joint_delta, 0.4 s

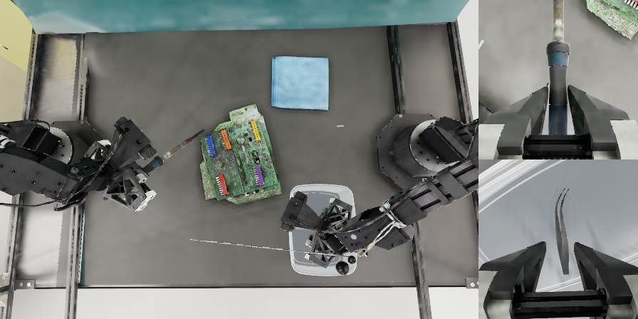R joints 38 11 37 -2 41 67, -193 -201 16, 1 4 -100, 89 -46 -1, 26. L joints -28 -20 43 -159 -64 100, -58 212 150, 23 -24 -94, -73 -68 0, 18. Camera -158 -16 813, 19 2 -98, -1 -100 -2

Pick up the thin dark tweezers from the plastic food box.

R496499501500501500474 L500500500500500500482
